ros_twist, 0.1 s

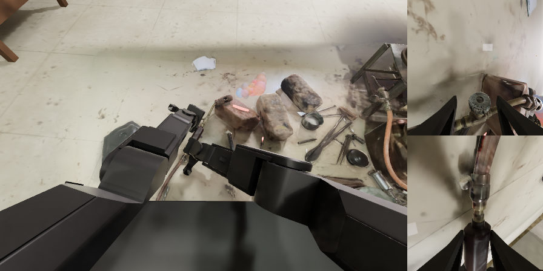R 563 89 44, 51 39 -77, 22 80 55, 33. L 688 59 97, 62 -28 -74, 60 -44 67, 51. Base. Camera 219 27 765, 49 1 -87, 1 -100 -1

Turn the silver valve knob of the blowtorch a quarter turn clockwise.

right_twist: {linear: {x: 0.000, y: 0.000, z: 0.000}, angular: {x: 0.00, y: 0.00, z: 0.00}}
right_gripper: {position: 0.000}
left_twist: {linear: {x: 0.049, y: -0.011, z: 0.048}, angular: {x: 0.26, y: 0.38, z: 0.14}}
left_gripper: {position: 0.052}
cmd_vel: {linear: {x: 0.000, y: 0.000}, angular: {z: 0.00}}
